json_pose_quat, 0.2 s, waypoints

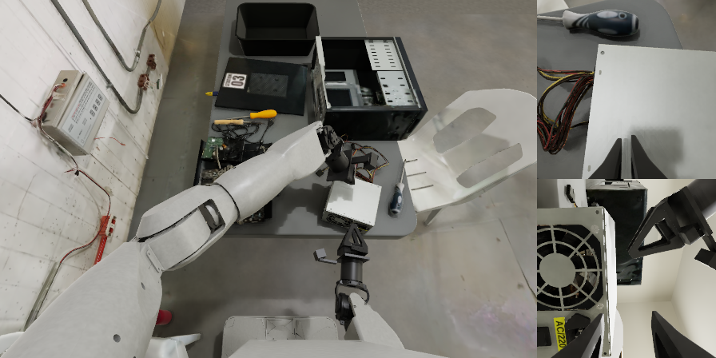R 400 -189 105, 99 -16 1, -2 -1 100, 36. L 551 -202 122, -18 -58 -79, -96 28 1, 7. Base. Head 0 62. Camera 162 57 855, 47 0 -88, 1 -100 0
{"right": {"position": [0.400, -0.189, 0.105], "rotation": [0.538, 0.537, 0.453, 0.466], "gripper": 0.036}, "left": {"position": [0.551, -0.202, 0.122], "rotation": [0.260, 0.569, -0.757, 0.188], "gripper": 0.007}, "base": [0.000, 0.000, 0.000], "head": [0.000, 1.074]}

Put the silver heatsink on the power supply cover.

{"right": {"position": [0.385, -0.198, 0.101], "rotation": [0.520, 0.520, 0.476, 0.482], "gripper": 0.050}, "left": {"position": [0.562, -0.169, 0.140], "rotation": [0.260, 0.551, -0.773, 0.176], "gripper": 0.013}}
